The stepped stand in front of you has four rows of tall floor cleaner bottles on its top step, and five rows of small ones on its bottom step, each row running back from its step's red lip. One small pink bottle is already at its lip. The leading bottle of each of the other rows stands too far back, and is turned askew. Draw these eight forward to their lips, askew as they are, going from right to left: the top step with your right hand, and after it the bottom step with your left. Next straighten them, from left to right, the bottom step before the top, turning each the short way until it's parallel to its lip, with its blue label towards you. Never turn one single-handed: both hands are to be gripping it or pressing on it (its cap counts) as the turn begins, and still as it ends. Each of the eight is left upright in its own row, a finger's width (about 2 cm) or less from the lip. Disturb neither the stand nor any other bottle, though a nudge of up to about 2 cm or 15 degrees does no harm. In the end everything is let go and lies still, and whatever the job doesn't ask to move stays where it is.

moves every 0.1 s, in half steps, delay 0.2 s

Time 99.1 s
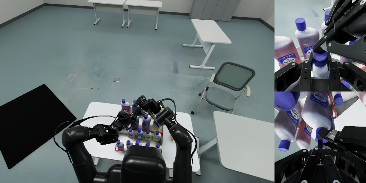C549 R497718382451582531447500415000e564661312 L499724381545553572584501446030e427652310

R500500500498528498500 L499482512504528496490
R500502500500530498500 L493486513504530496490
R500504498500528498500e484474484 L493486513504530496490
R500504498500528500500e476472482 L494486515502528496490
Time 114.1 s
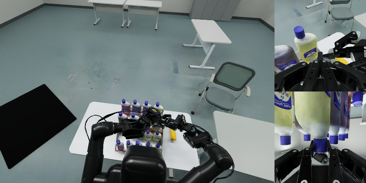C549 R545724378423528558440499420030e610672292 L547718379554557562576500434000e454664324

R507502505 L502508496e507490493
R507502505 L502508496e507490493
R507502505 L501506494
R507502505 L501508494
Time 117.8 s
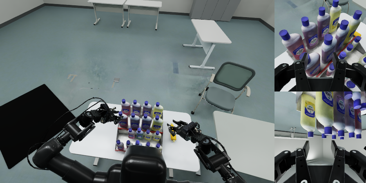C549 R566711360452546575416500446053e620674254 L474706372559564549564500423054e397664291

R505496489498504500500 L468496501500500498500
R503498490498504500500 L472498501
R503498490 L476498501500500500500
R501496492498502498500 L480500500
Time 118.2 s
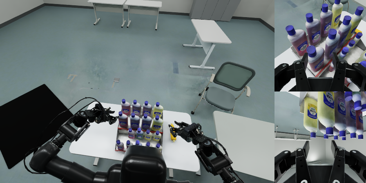C549 R569710358456548576413500450053e621676251 L467706371560564548563500422054e394666288

R501498492 L482498502
R497496492 L482498502
R499498492498502500500 L480498500500500498500
R497498494 L484498500
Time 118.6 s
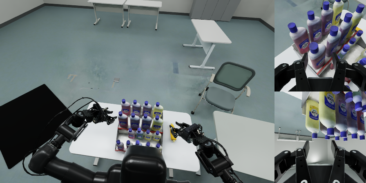C549 R570710356458550576412500452053e621677250 L464706371559565548562500422054e393667287

R496498496 L490498503
R496500496 L496498502
R496500498 L496498502
R496500498 L496498502
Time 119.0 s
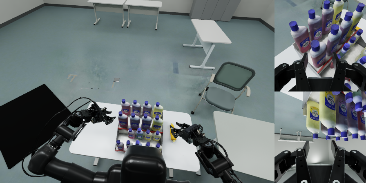C549 R571710356459550576412500453053e621677249 L462706371560565547562500422054e393668286

R496500498 L496498502
hold
hold
hold
hold
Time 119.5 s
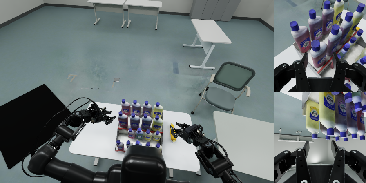C549 R570710355459550576412499453053e621678249 L461706371560565547562500422054e393668286

hold
hold
hold
hold
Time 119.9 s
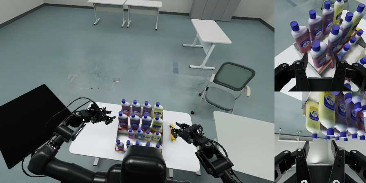C549 R570710355459550576412499453053e621678249 L461706371560564548562500422054e393668286

hold
hold
hold
hold
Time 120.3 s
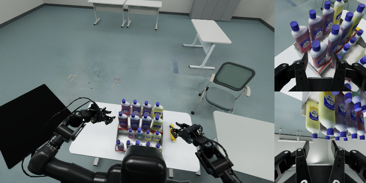C549 R570710355459550576412499453053e621678249 L461706371560564548562500422054e393668286

hold
hold
hold
hold
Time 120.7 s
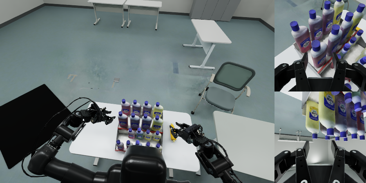C549 R570710355459550576412499453053e621678249 L461706371560564548562500422054e393668286

done
